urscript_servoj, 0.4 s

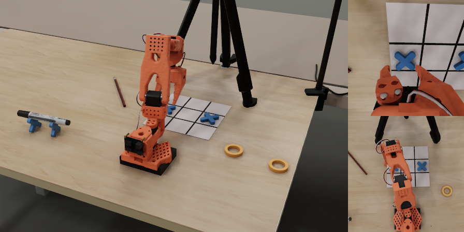R joints -14 20 1 77 81, 195 55 34, -14 -2 -99, 3 -100 2, 41. Camera -677 -368 565, 78 36 -51, 42 -91 0
servoj([-0.2368, 0.3532, 0.0252, 1.3387, 1.4134])
rq_move(163)

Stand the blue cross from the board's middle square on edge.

servoj([-0.2262, 0.3517, 0.0390, 1.3281, 1.4254])
rq_move(161)
